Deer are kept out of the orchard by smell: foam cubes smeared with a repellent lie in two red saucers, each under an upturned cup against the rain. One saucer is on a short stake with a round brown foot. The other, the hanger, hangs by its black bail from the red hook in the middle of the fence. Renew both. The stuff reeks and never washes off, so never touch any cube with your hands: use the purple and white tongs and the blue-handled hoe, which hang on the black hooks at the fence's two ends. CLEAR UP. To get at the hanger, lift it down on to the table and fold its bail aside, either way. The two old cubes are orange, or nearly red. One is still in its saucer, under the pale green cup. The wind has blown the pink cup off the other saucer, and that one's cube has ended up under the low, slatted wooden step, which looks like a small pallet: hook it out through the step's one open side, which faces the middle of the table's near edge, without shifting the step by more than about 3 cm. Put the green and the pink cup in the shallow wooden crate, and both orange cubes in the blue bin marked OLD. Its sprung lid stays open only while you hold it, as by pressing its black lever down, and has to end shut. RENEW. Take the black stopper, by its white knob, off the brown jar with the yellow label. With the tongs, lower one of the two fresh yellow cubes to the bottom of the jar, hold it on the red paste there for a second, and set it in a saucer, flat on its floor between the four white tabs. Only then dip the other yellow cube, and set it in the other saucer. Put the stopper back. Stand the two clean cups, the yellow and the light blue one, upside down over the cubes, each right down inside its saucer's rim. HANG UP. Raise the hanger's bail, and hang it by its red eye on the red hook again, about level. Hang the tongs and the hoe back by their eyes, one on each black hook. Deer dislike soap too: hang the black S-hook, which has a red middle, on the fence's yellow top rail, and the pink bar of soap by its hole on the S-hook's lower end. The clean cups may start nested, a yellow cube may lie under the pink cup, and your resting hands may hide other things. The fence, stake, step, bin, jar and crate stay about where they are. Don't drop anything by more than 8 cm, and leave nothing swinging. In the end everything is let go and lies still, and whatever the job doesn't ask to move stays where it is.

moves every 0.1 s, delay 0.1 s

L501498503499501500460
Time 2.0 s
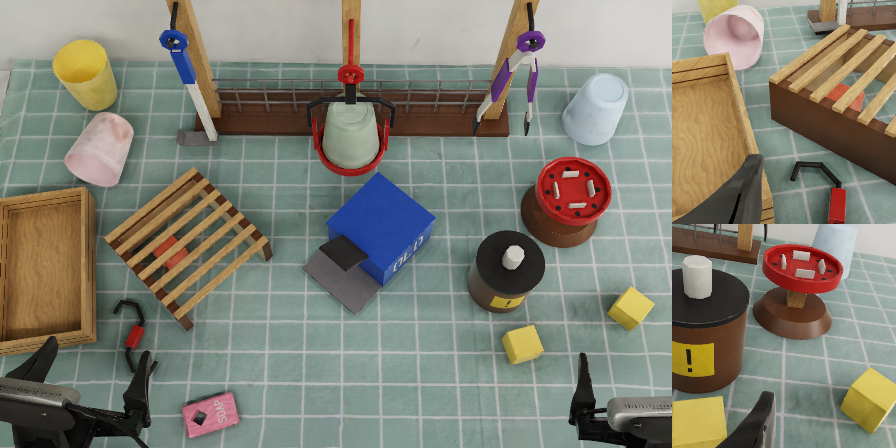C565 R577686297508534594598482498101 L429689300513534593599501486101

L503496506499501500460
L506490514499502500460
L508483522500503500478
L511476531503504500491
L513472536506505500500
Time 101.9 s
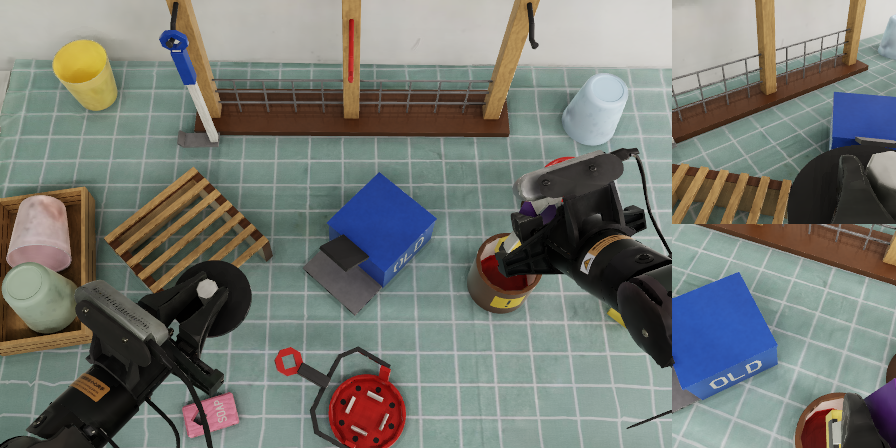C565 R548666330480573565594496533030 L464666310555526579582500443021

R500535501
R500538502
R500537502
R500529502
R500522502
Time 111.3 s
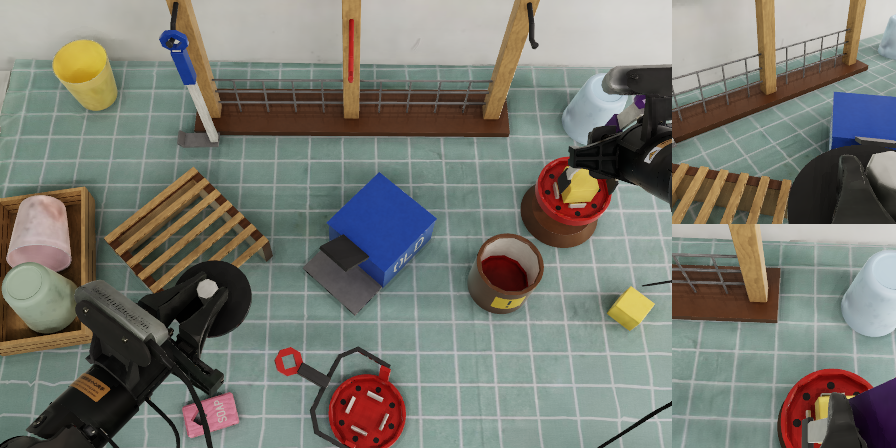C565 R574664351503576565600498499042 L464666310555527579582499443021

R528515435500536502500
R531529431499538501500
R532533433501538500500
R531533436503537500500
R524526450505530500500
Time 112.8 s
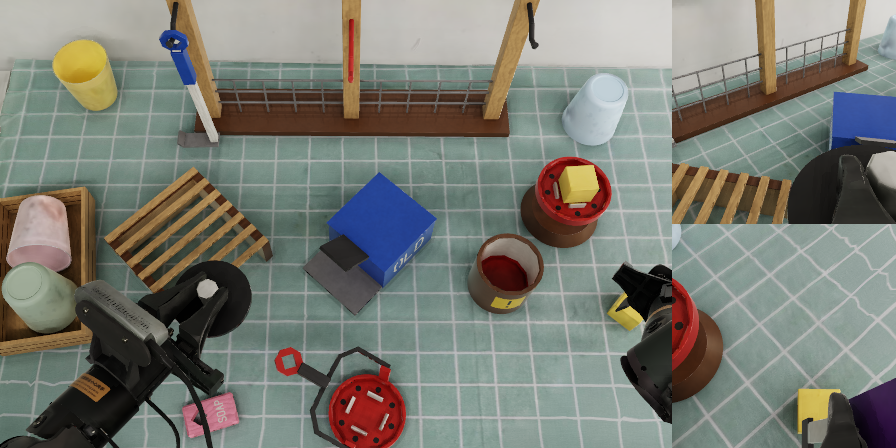C565 R590679311545575548574499433042 L464666310555527579582499443021

hold
hold
hold
R499503508499500499500
R498506516498500498500
R496513523498500498500
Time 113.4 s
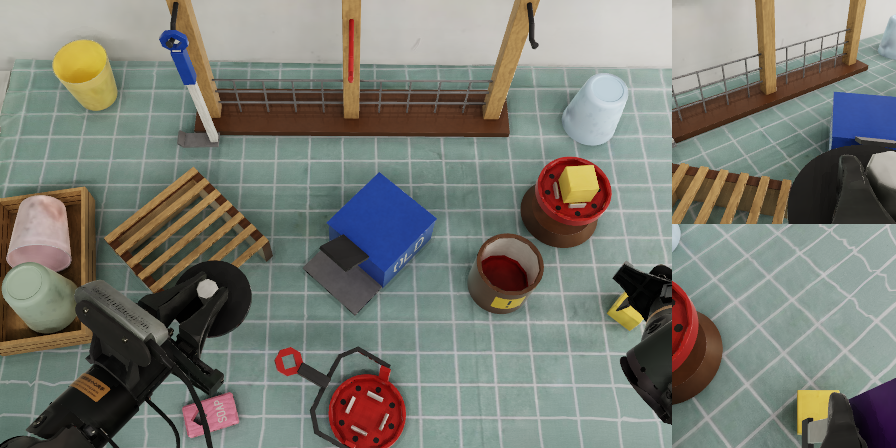C565 R590679311546575548573499432042 L464666310555527579582499443021

R495519526497499498500
R495522520
R497523513
R499516506
R500512502
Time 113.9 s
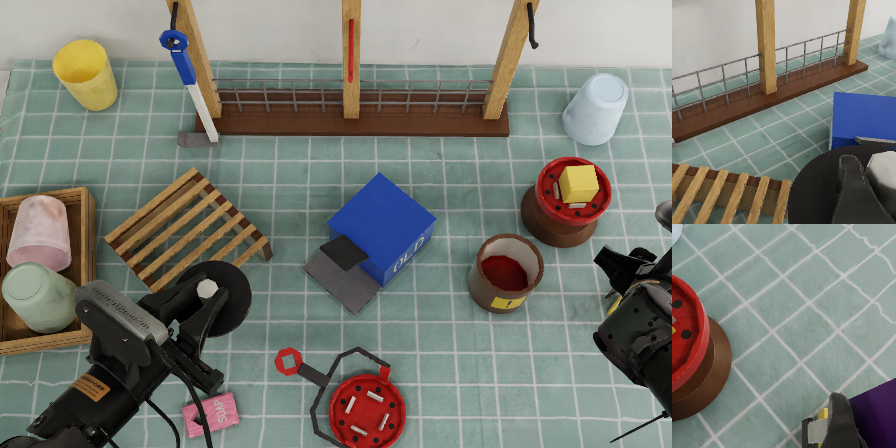C565 R589686318548575546574495433042 L464666310555527579582499443021

R500507501
R500506501
R500506501
R500506500
R500505500
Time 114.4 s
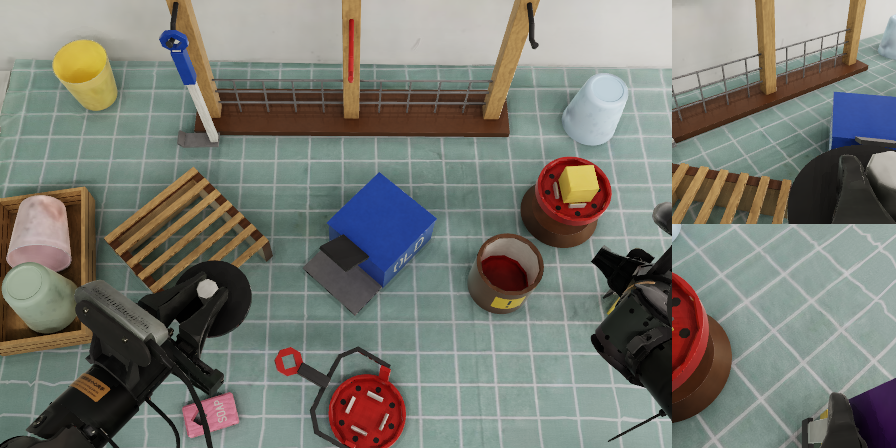C565 R589687318547575546574495433042 L464666310555527579582499443021

R500503500
hold
hold
hold
hold
R500500500500500500481
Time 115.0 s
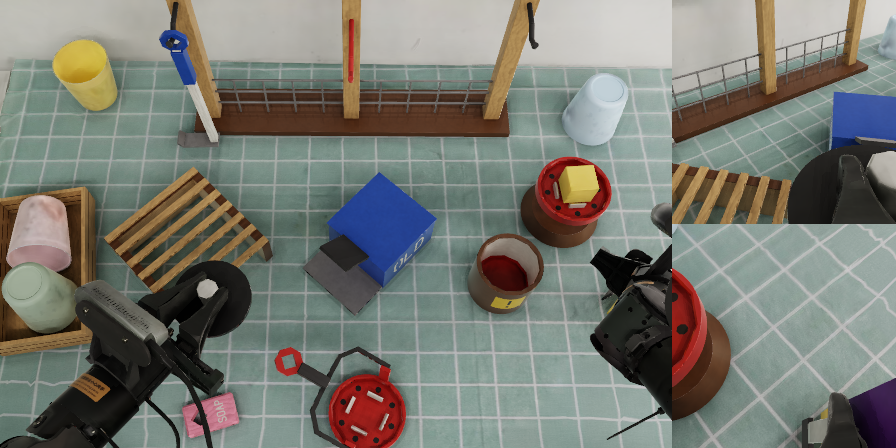C565 R589688318547575546574494433042 L464666310555527579582499443021

R500500500500501500481
R500500500500501500489
R500500500500500500493
R499500500500500500493
R499499500501500500494
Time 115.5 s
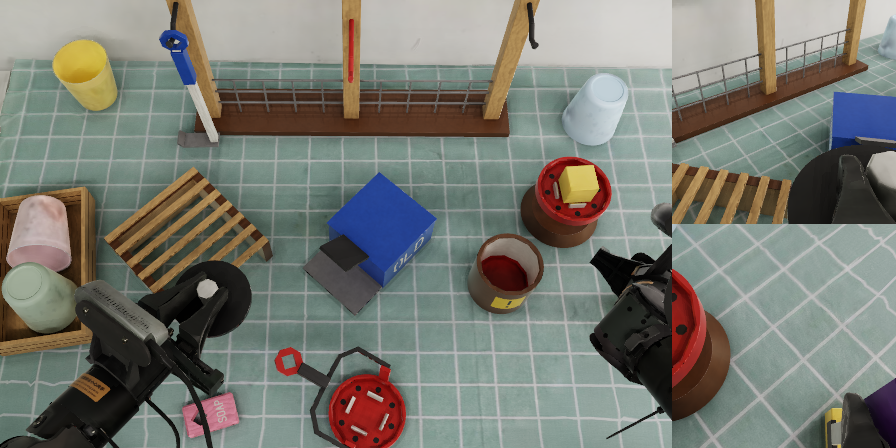C565 R589688318547576545573495432030 L464666310555527579582499443021

R500499500500500499504
hold
hold
hold
R500490500
R500480500
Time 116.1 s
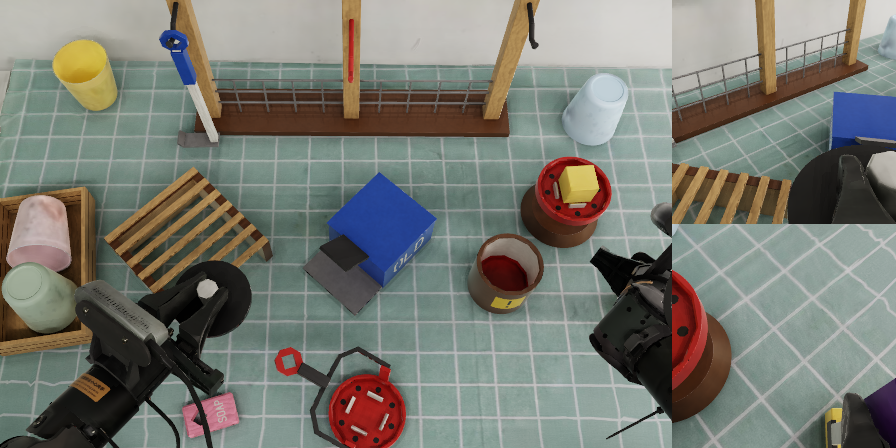C565 R589688318547575546573495432030 L464666310555527579582499443021

R496464500500497501500
R492451501501494502500
R479452503501483503500
R467458505500473503500
R457466507500467503500
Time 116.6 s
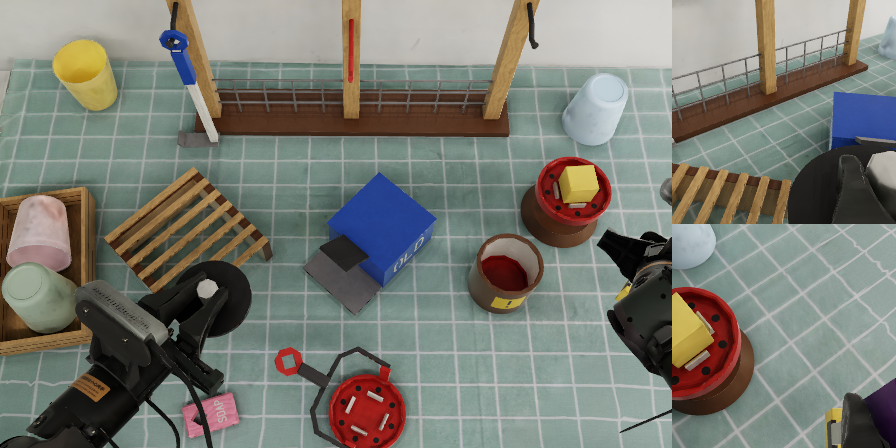C565 R586674320542576550581495441030 L464666310555527579582499443021

R453470509500464502500
R449471511502463502500
R447471511503462502500
R445472511504462502500
R444474511504462502500
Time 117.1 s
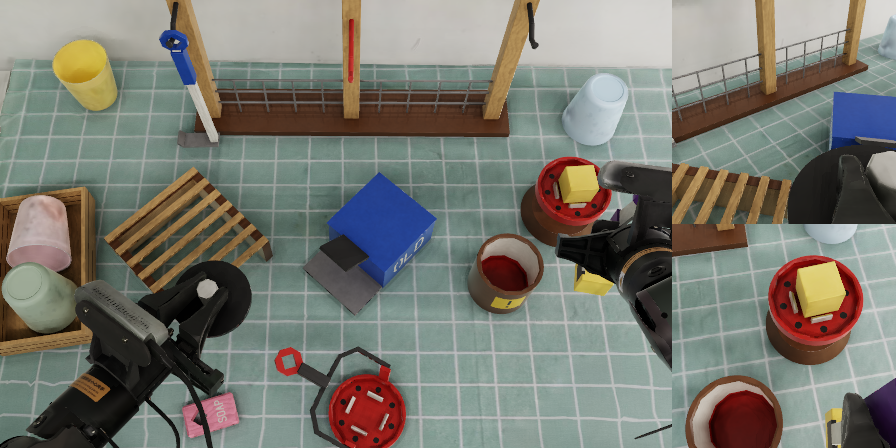C565 R568665325513578561599494486030 L464666310555527579582499443021

R445481511505463502500
R446488511505465502500
R461501509504476502500
R476510507504486502500
R487508505504494503500
